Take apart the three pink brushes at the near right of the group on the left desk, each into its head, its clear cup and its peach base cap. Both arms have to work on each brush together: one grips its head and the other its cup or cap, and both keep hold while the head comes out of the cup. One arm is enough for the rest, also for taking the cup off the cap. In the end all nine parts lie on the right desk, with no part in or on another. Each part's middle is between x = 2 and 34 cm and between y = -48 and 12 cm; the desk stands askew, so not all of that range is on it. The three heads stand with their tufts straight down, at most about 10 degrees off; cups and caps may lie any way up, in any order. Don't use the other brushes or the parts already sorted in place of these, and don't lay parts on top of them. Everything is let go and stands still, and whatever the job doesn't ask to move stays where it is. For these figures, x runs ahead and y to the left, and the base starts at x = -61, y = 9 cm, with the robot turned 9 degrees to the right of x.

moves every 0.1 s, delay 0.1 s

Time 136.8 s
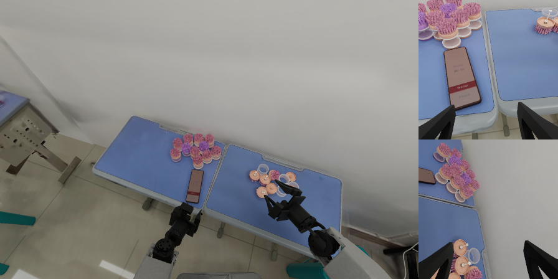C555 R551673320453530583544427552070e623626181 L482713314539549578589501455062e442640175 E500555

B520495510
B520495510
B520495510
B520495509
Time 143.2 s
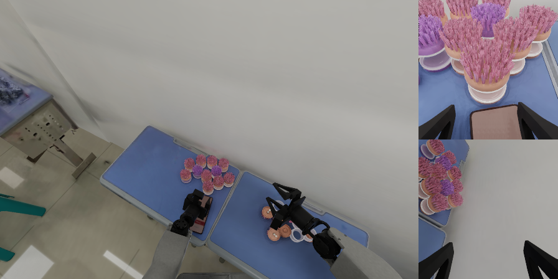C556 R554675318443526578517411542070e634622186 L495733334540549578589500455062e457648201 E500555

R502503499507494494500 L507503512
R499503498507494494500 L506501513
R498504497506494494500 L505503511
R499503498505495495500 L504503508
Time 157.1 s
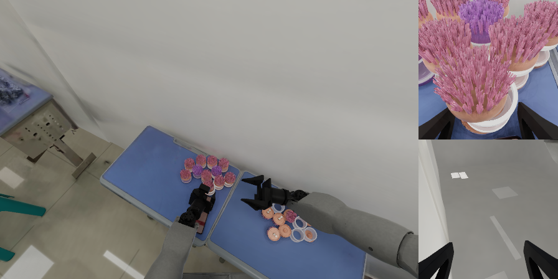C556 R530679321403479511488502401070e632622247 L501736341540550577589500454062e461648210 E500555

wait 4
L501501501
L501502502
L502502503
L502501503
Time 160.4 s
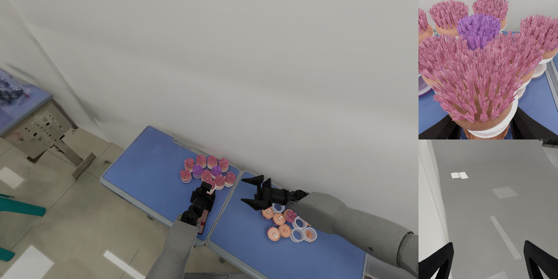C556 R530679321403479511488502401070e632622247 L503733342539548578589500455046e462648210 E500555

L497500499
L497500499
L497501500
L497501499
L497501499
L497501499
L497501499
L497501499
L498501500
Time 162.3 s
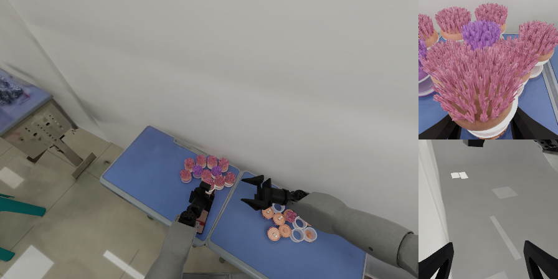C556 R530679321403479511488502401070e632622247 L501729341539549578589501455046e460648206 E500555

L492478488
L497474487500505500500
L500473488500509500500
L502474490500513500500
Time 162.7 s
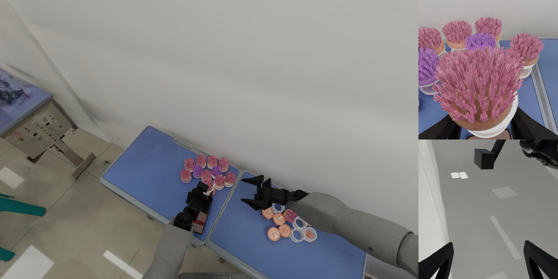C556 R530679321403479511488502401070e632622247 L500720336543549576587500451046e456647199 E500555

L505476491500516500500
L507478492501519500500
L506479493502519499500
L504479497503519499500
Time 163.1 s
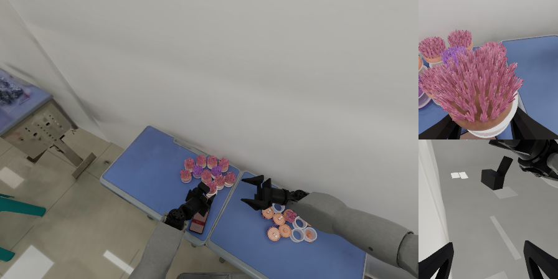C556 R530679321403479511488502401070e632622247 L503713330560549563573498431046e445646198 E500555

L505478499504519498500
L505480499504519497500
R499500500 L506481499504519497500
R498500500 L505482498503519497500
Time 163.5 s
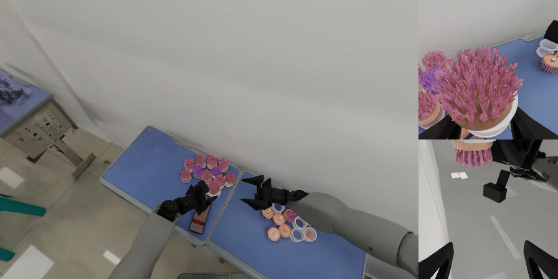C556 R530679321403479511488502401070e632622247 L506705328577544545551499414046e435645205 E500555

R497500501 L505482498503519497500
R497500501 L504481499503519496500
R497500501 L505483499502518497500
L502488502501511498500
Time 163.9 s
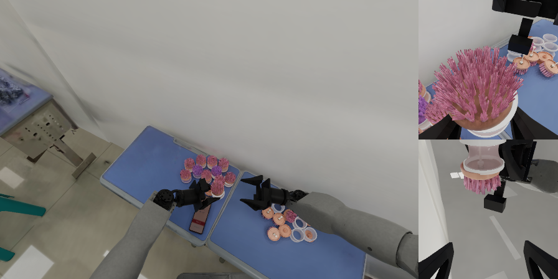C556 R529679321403479511488502401070e631622247 L509698324589539523526499403046e429643213 E500555

L502490503501509498500
L504491499501509498500
L504493497501510498500
L503492501501507498500
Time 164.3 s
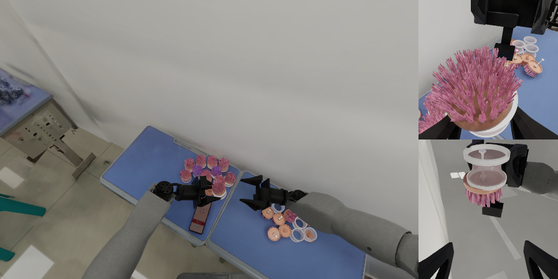C556 R529679321403479511488502401070e631622247 L511695323593536510511499401046e427643220 E500555

L502491503501507498500
L502492501501507498500
L503492500501507499500
L502495501500505499500
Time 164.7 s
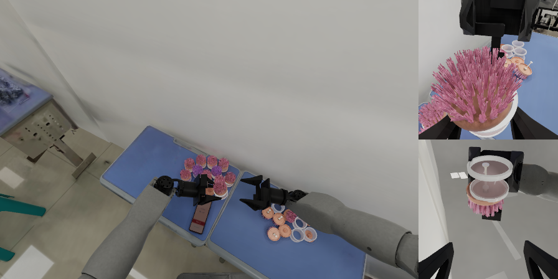C556 R529679321403479511488502401070e631622247 L512692322594534500501499400046e427642224 E500555

L501496501500503499500
L500498502
L501499502
hold
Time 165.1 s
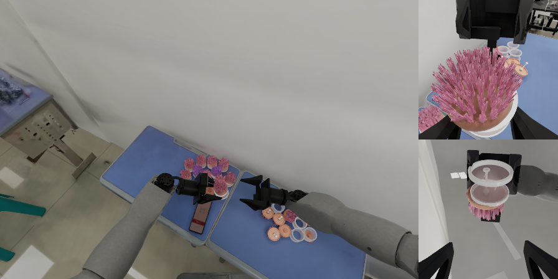C556 R529679321403479511488502401070e631622247 L512691322594533497497499400046e427642226 E500555

L501499501
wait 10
R497501500
R493501501
R485501503
R479501505
R473502505
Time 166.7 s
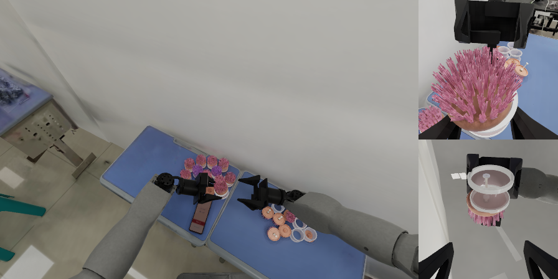C556 R526680322403479512488502401070e629623247 L512691323594533497497499400046e427642226 E500555

R471501505
R474501504
R477501502
R481502501
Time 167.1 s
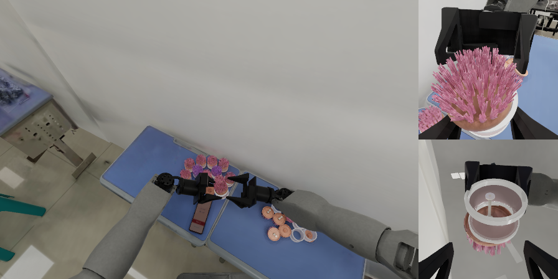C556 R516680324403479512488502401070e623626250 L512691323594533497497499400046e427642226 E500555

R483503500
R488502500
R491501500e497499508
R496501500500500500474e500497507
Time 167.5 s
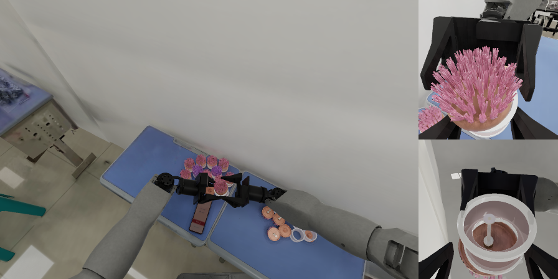C556 R510681324403479511488502401070e620628251 L512691323594533497497499400046e427642226 E500555

R499500501500500500474
R501498503500501501485
R501499501500501500495
R501500501500501500495
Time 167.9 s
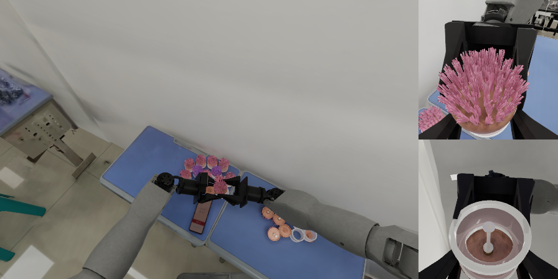C556 R509681324403479511488501401050e620627253 L512691323594533497497500400046e427642226 E500555

R501500501500500500494
R501500501500500500504
hold
R501499501
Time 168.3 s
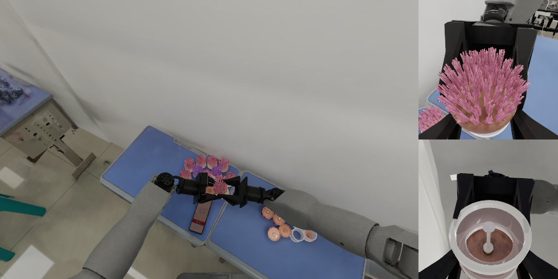C556 R509681324403479511489501401050e620627253 L512691323594533497497499400046e427642226 E500555

R501498501
R500495502
R500492502
R500487501
R500484499
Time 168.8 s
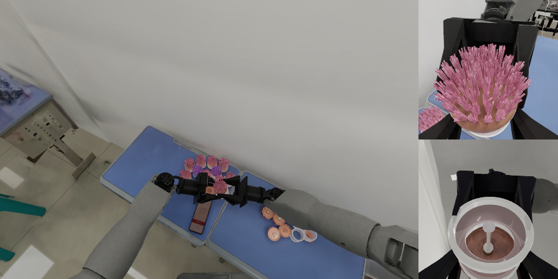C556 R509679324403479512488501401050e621627253 L512691323594533497497499400046e427642226 E500555

R504482498
R507482496
R510484497
R512486498
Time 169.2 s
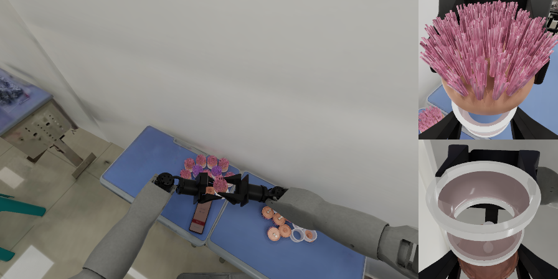C556 R509673322403479511488501401050e625624252 L513691323594533497497499400046e427642226 E500555

R510490500
R508492502
R505496503
R502496503
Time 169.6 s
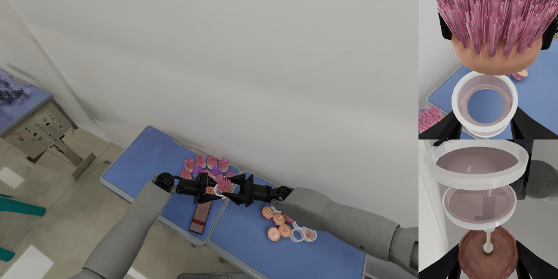C556 R512671321403480511488501401050e629622251 L513691323594533497497499400046e427642226 E500555

R501496503
R501496503
R501496503
R501497503
R501497503
R501498503
R500498502
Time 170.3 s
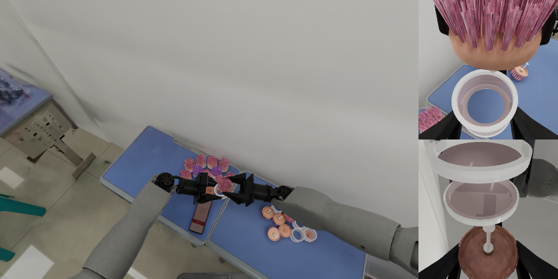C556 R513670322403480511488501401050e629622251 L513691323594533497497499400046e427642226 E500555

hold
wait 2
R504500499498501500500 L499501500
R508500498496502500500
R520501495492505498500 L498502501
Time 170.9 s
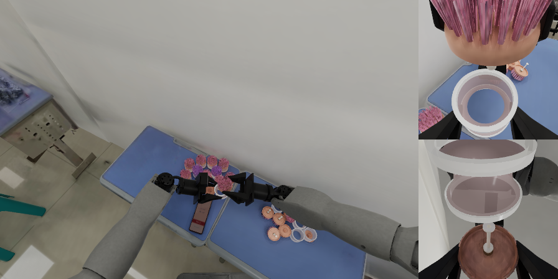C556 R513669322403479512488500401050e630621250 L513691323594533497497499400046e427642226 E500555

R529503493489506497500 L497503500500499501500
R538505488485508497500 L495505500
R541507487483509497500 L495505500500498501500
R527505489489505498500 L495504501
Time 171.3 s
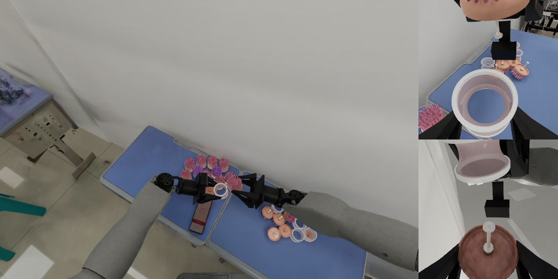C556 R523668321404485525478485404050e639616245 L512691323594533498497500400046e426642226 E500555

R524504489489505499500 L495505500
R524503489486508500500 L495506499500499501500
R524504484483509501500 L494507499
R524511481482508500500 L493507499500498501500
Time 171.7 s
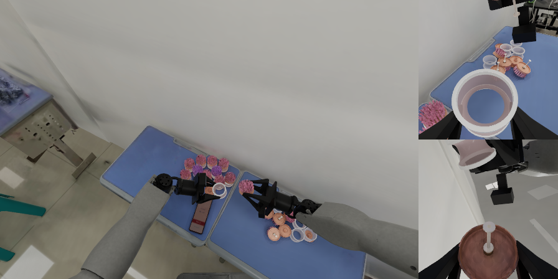C556 R532668318407490536469468411050e647611238 L511692323594534499499500400046e426642226 E500555

R515515477482508502500e511494475 L493507499
R507513475483507504500e507498476 L494507499500498501500
R503515473482507505500 L500510498500496501500
R503516473482507505500 L505512496500495502500
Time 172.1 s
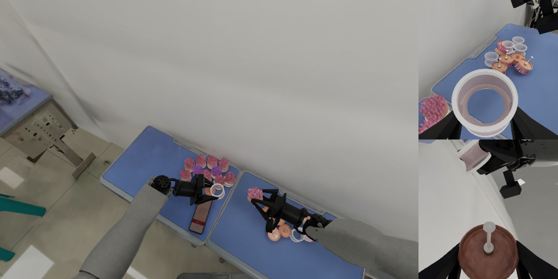C556 R538672312412497548461447425050e652607230 L509694324594535502502500400046e426642224 E500555

R505514477484508504500 L518516489499494503500
R505513478486507504500 L530518486499492503500
R503510481489505504500 L531514486499494501500
R503510484490504504500 L531514485498495501500
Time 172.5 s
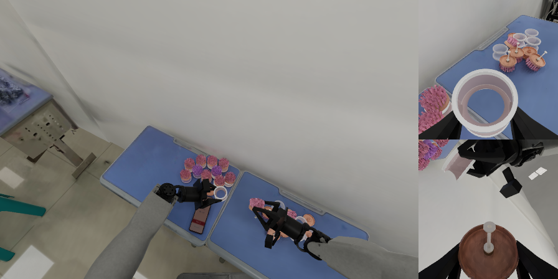C556 R540676306418502557458430442050e653607225 L514701322591539512512501401046e429643220 E500555

R502510484490505504500 L529515488499493503500
R503510483489505504500 L531516490500491503500
R502508485493503503500 L524510490499495501500
R502508486493503503500 L527513486498495501500
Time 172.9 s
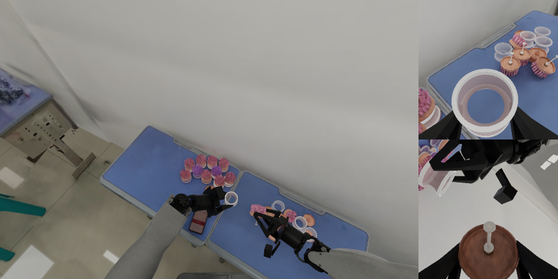C556 R541679301422505562459421454050e653607221 L524706319588543520522501402046e436645214 E500555

R503509486491505504500 L528516489499493502500
R503510483489506505500 L531518490499491503500
R502507486493504503500 L524513488498495501500
R502507487493504503500 L524516490498496500500
